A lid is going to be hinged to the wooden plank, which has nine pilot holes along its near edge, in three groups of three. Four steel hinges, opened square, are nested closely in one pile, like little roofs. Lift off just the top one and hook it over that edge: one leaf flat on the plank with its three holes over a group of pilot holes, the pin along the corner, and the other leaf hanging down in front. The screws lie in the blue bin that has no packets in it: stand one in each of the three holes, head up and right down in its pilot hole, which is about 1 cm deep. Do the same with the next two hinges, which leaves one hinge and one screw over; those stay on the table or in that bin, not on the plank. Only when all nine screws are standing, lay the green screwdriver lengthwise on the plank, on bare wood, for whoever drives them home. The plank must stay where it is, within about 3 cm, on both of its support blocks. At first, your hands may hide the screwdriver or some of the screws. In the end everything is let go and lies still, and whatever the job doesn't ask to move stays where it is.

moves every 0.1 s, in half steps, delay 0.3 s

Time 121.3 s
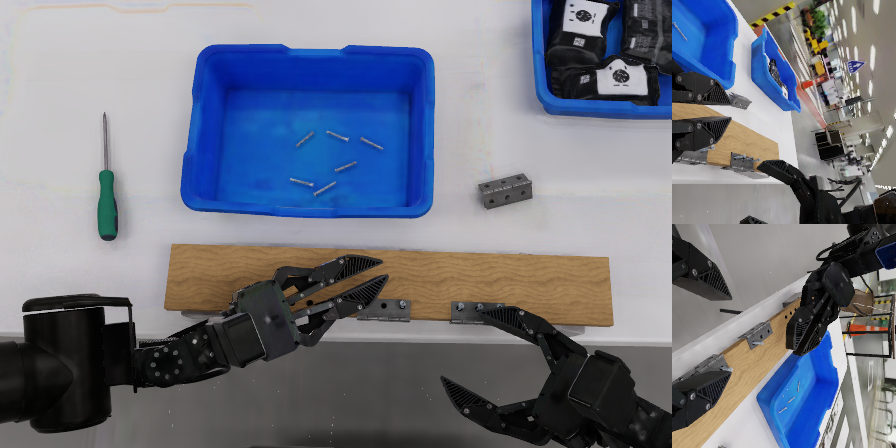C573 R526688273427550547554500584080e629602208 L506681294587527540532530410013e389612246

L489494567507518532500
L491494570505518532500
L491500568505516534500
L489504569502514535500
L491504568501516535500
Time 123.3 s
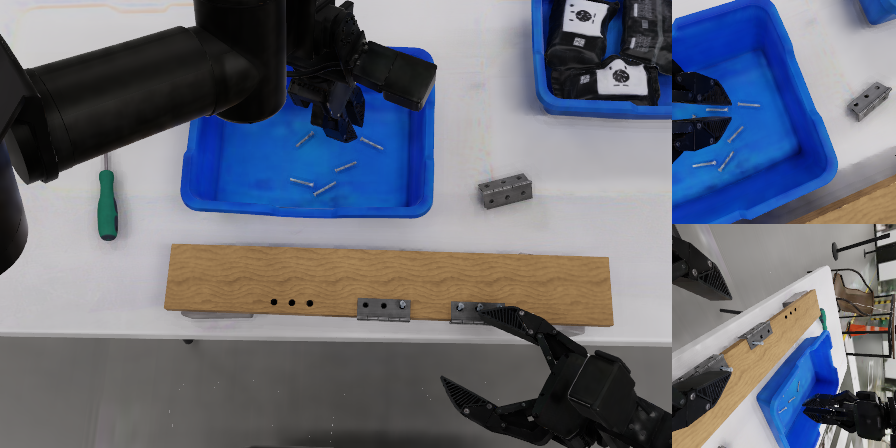C573 R526688273427550547554500584080e629602208 L497696344513599501457507410013e436597285

L495516503500498508500
L495516503498498508500
L495516503498500508500
L497516503500500508500e524520493
L495510503e510518494
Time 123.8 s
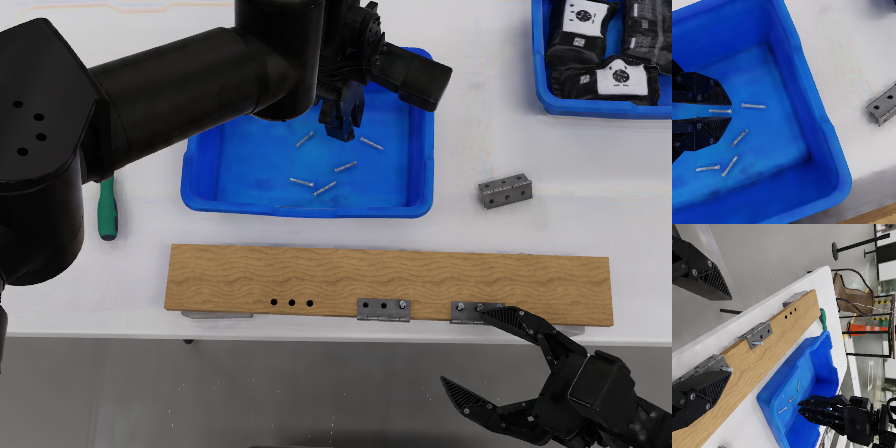C573 R526688273427550547554500584080e629602208 L497700345504600500458502409013e446599285

L502504498
hold
L495500503
L495500503
hold
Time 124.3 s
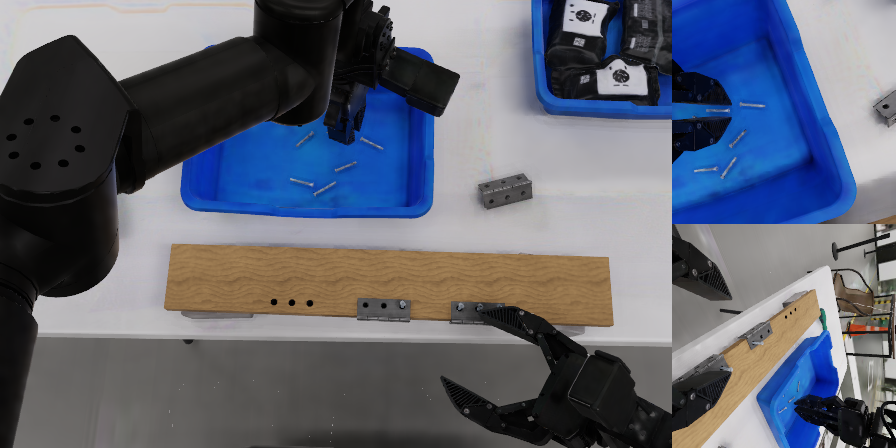C573 R526688273427550547554500584080e629602208 L497703345500600500458500409013e450602284

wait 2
L498506502
L495512503
L500510500
L502510498
L502512500
L502510498
L502512500
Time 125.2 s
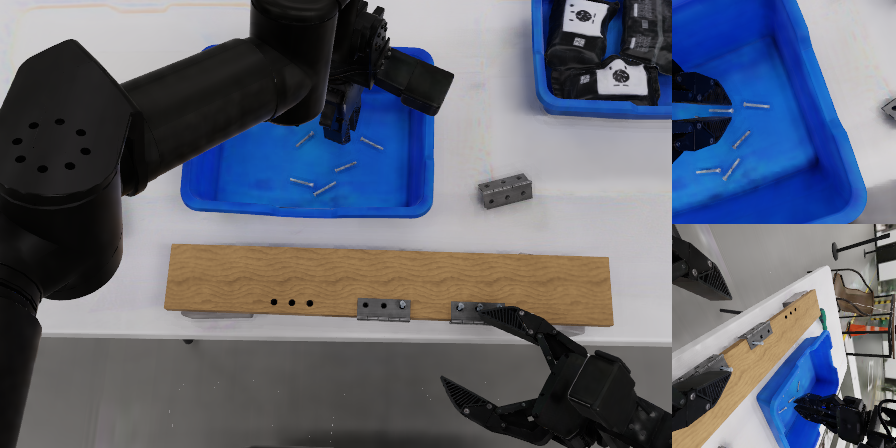C573 R526688273427550547554500584080e629602208 L495704346500600500459500409013e451603284

L504514501
L502510498500502500500
L502508498
L502508500
L502510498
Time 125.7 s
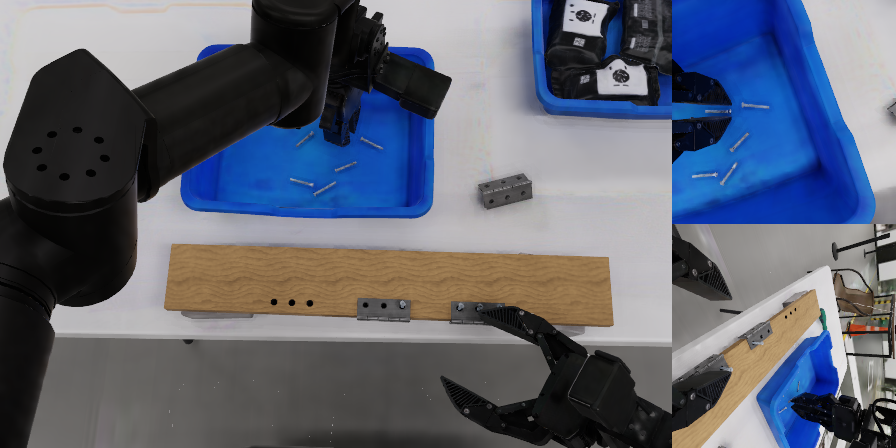C573 R526688273427550547554500584080e629602208 L495707346500600500459499409013e453604283

L504508499e504514493
L505506497e501514494
L510506494
L505504497
L505504497
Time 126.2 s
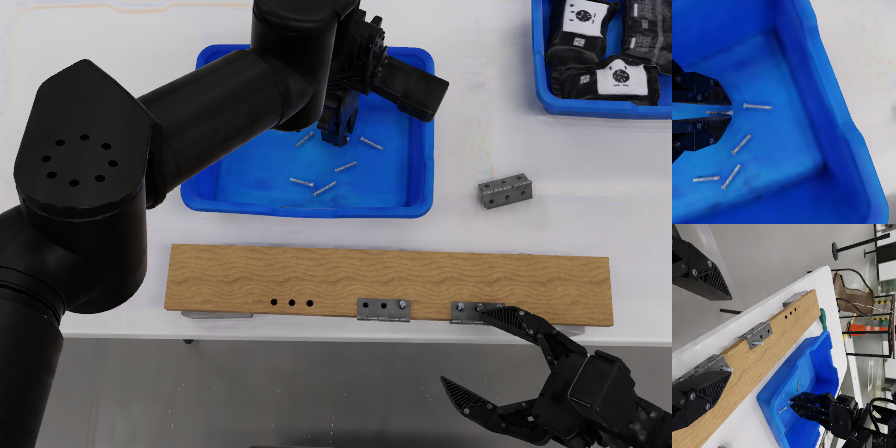C573 R526688273427550547554500584080e629602208 L494708347499600500458500409013e454606282

L505504497
L506502499
L506504499
L505504497
L505506497
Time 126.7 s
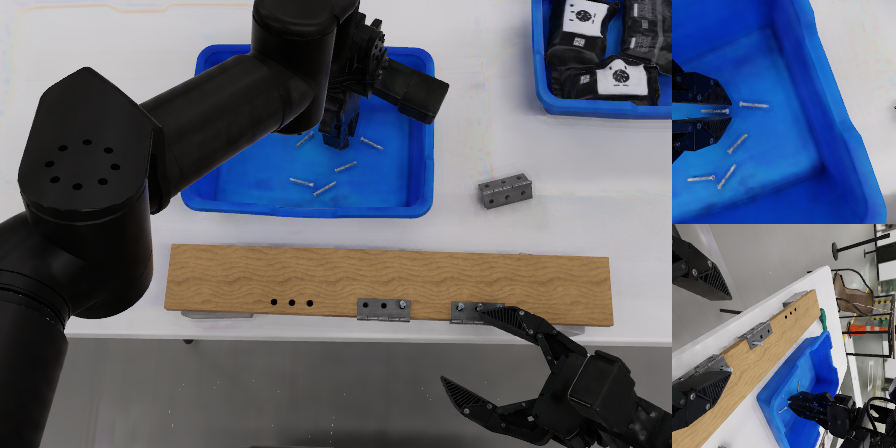C573 R526688273427550547554500584080e629602208 L494709347499600500458500409013e455607282

L500500500
hold
hold
hold
L502500500500500500495
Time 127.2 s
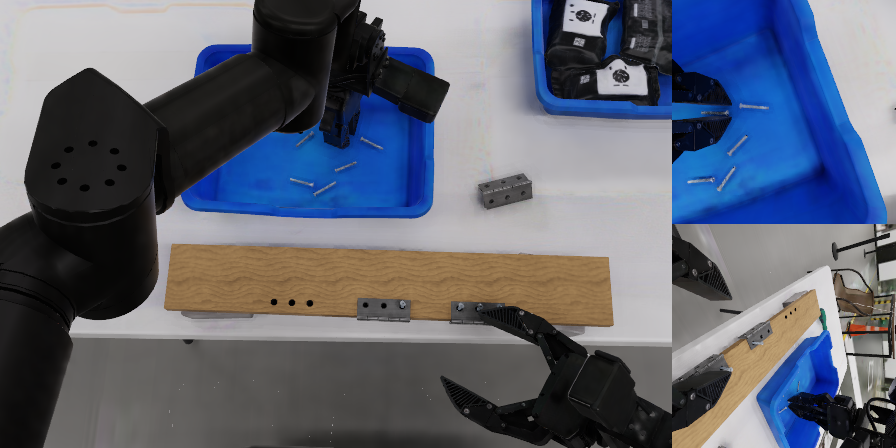C573 R526688273427550547554500584080e629602208 L495709347499600500458500409013e456607281

L502500500500500500495
L502500498500500500495
L502500498500500500495
L502500500500500500495
L500500500
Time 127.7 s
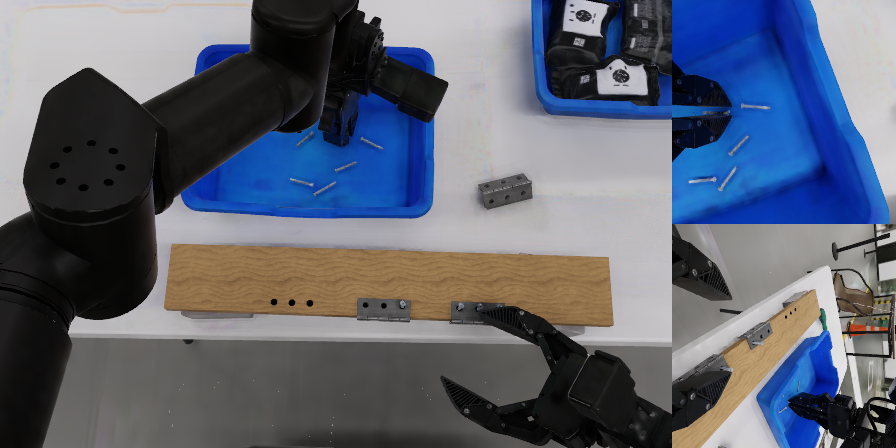C573 R526688273427550547554500584080e629602208 L494709347499600500458500409008e456607281

hold
hold
L498500502
L498500502500500500506
hold
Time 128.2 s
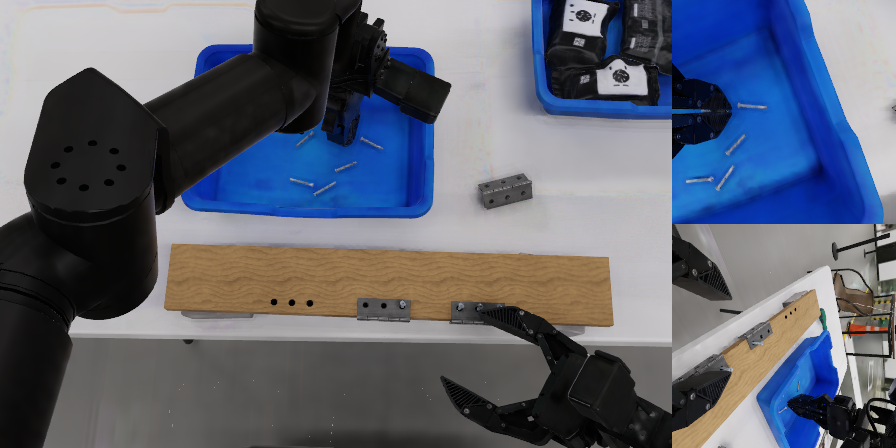C573 R526688273427550547554500584080e629602208 L495709347500600500458500409003e456607281

hold
hold
L500478498500500492500
L501456494497500485500
L504446491497502475500
L511448480497502469500
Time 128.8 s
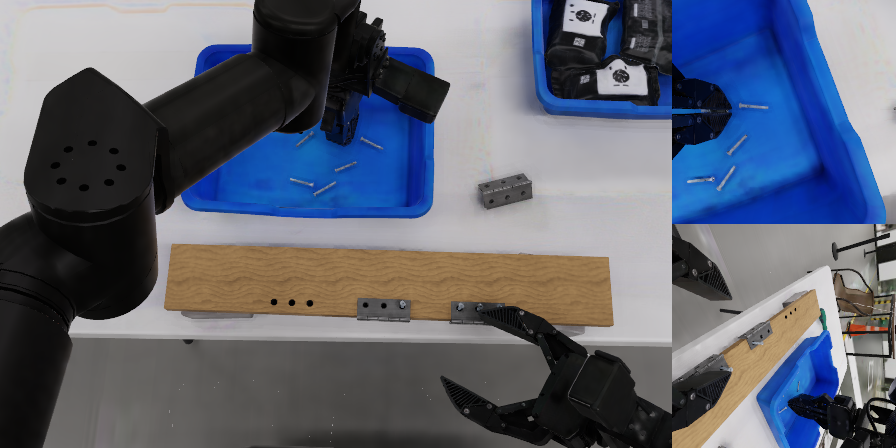C573 R526688273427550547554500584080e629602208 L495709346500600499458500409003e454607281

L506456473497500469500
L513460470497502467500
L512466466497500467500
L507470467497498467500
L510470463499498467500
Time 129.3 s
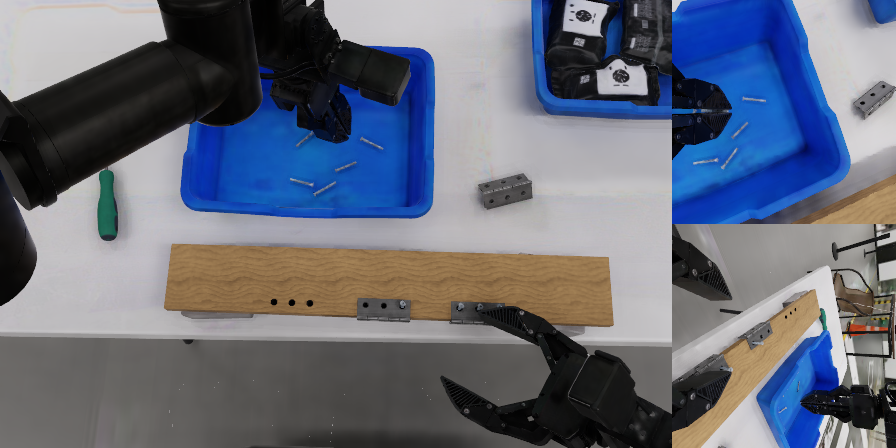C573 R526688273427550547554500584080e629602208 L495698342524597497459507409003e431603282

L508472463499496467500
L509472459499494467500
L507474461501494467500e441524450
L509474457501492469500e446524449
L509476457501490469500
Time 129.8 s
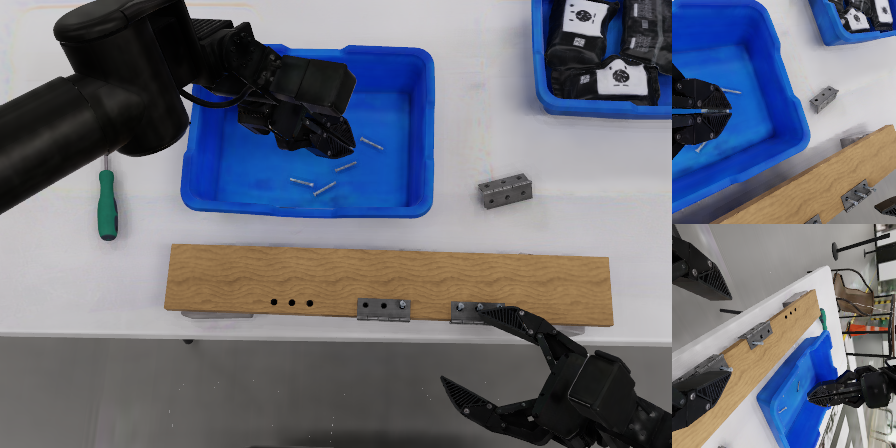C573 R526688273427550547554500584080e629602208 L496690334552585497466517408003e413605274

L512474455501492467500
L508476455501490467500
L508480453501488469500
L509480451501486469500
L510480447499486469500
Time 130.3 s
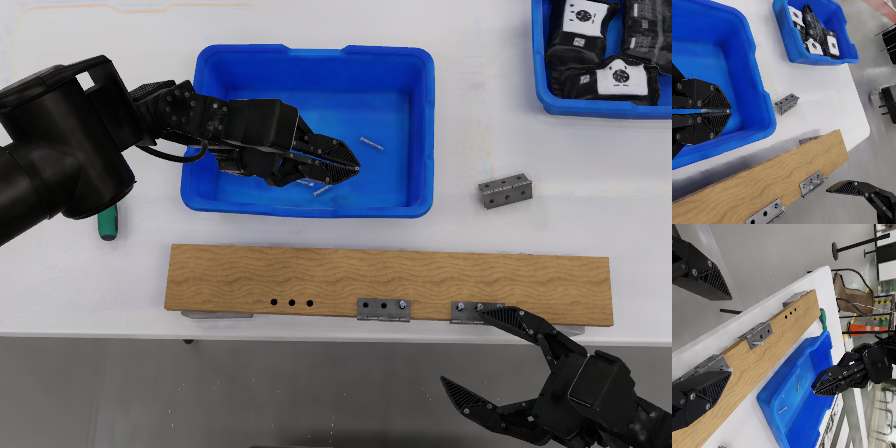C573 R526688273427550547554500584080e629602208 L498683324574567503480526406003e399610261

L508482446498486471500
L510484445498484471500
L510484443496482471500
L509486441496480471500
L509488439494480472500
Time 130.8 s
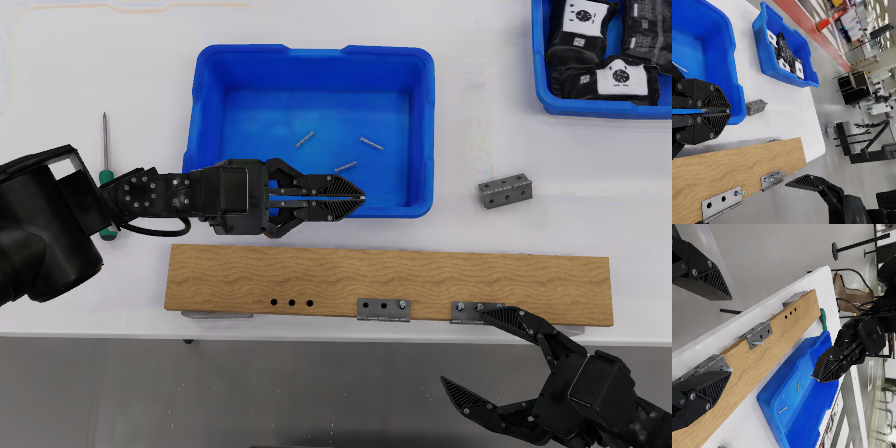C573 R526688273427550547554500584080e629602208 L501678312589544515502530405003e391612249

L510492437494478472500
L509492439494476472500e497528446
L509500439491476476500e502532445
L510502445491474476500
L513510450491472476500
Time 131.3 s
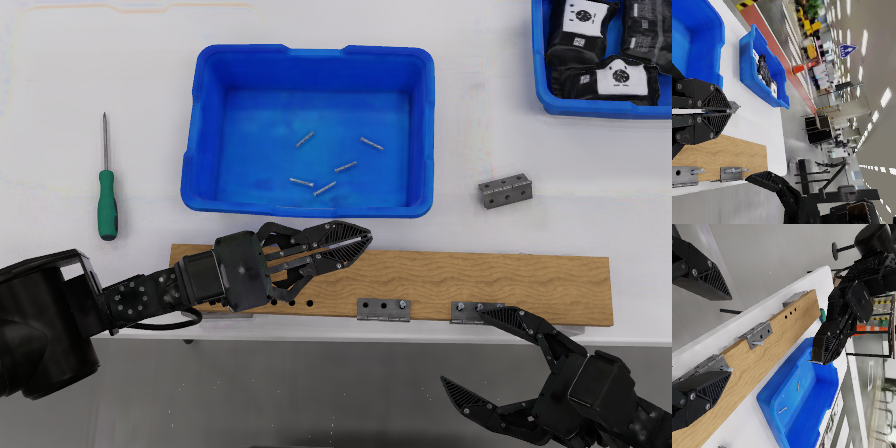C573 R526688273427550547554500584080e629602208 L503673299592520533528523407003e388616237

L512522454489470477500
L512534466490474481500
L511538478493478486500
L507534487494482490500
L504520491497490495500
